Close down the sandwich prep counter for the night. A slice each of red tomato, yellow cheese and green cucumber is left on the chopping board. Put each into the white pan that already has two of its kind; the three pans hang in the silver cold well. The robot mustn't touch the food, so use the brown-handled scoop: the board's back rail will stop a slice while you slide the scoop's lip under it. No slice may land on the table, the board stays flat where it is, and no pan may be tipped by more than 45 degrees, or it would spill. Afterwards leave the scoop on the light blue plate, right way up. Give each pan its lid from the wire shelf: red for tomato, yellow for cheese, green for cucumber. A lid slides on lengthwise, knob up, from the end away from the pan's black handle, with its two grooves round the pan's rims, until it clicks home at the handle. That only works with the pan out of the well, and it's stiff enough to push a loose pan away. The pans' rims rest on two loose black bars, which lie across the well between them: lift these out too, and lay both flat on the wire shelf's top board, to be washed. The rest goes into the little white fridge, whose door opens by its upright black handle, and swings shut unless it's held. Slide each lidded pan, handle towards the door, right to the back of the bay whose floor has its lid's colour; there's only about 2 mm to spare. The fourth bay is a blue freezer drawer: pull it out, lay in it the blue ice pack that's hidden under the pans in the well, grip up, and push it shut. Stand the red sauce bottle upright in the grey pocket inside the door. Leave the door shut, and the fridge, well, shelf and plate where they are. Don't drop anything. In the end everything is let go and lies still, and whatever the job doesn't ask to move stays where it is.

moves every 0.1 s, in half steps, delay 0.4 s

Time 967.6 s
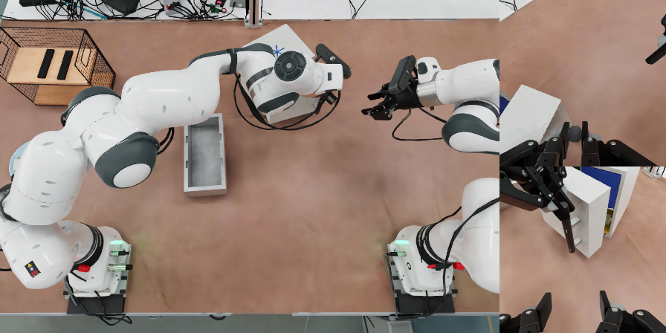C570 R597713378445579528546500589058e713636279 L566712391546581536563499422017e436633311

L498504498496500506490
L498504498496502506490
L498504492496502506490
L498504492496502504490
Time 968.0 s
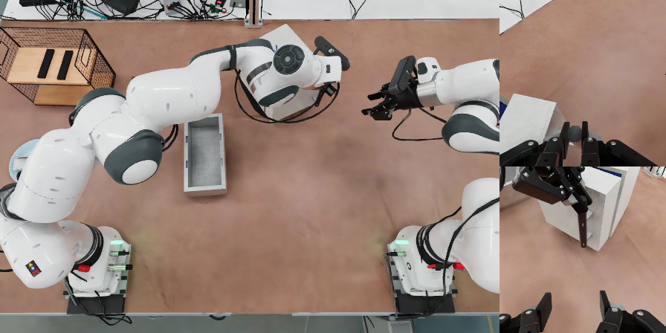C570 R597713378445579528546500589058e713636279 L566712398547580538563500423017e437637314

L498504492496502504490
L498504492496502504490
L500504492496502504490
L500504488494502504490
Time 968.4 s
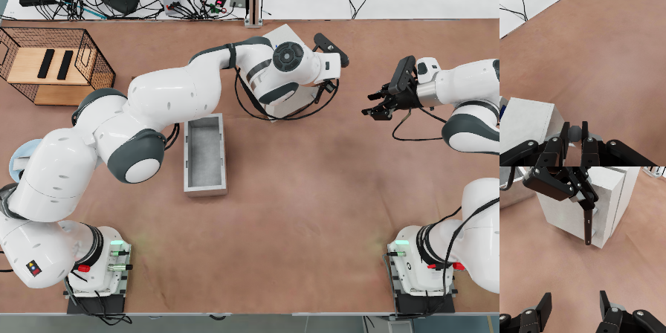C570 R597713378445579528545499589058e713636279 L566712401547579539564501423017e437639315

L500504482494502504490
L500504480494502504490
L500504480494502504490
L500504480494502504490
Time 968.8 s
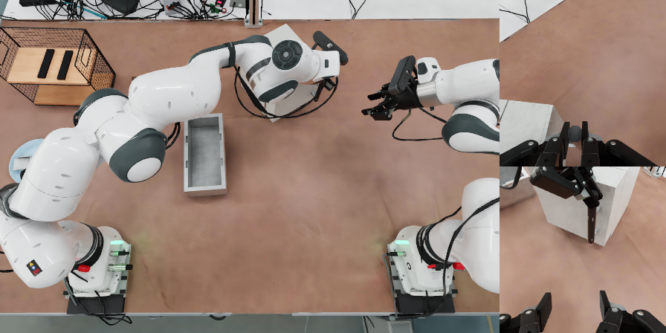C570 R597713378445579528546499589058e713636279 L566712403547579540564501423017e437640316

L500504480494502504490
L500504480494502504490
L500504480494502504490
L500504482494502504490
L500504482494502504490
L500504482494500504490
L500504482494500502490
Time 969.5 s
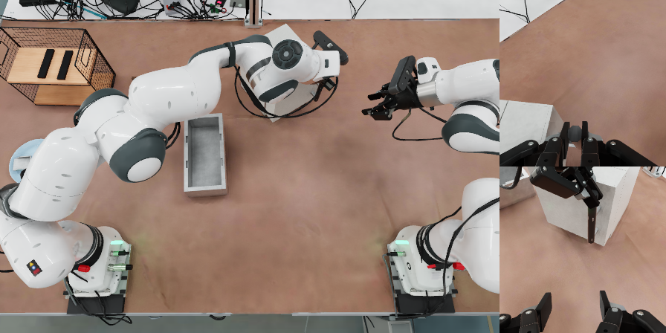C570 R597713378445579528546499589058e713636279 L566712403547579540564501423017e437640316

L500504480494500502490
L500504480494500502490
L500504480494500502514
L500504480494500502509
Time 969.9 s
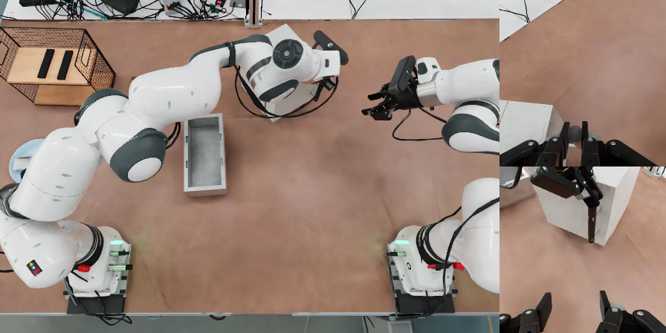C570 R597713378445579528546499589058e713636279 L566712404546579540563502423017e437640316

L500504480494500502509
L500512476494502504500
L498526474494502504500
L502534474494502504500
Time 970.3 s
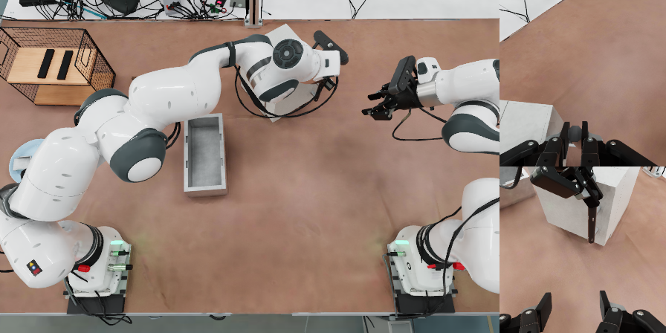C570 R597713378445579528546499589058e713636279 L566712404546579540563502423021e437640316

L504532476494502502500
L506524482
L506512490
L506504498
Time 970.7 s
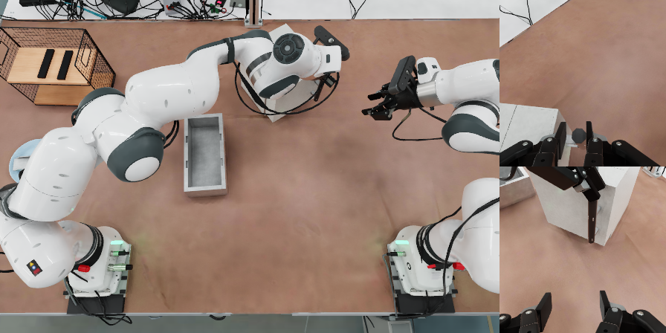C570 R597713378445579528546499589058e713636279 L565709404546580540564502423026e437639316

L504500500
L498488498
L492476496
L482460490
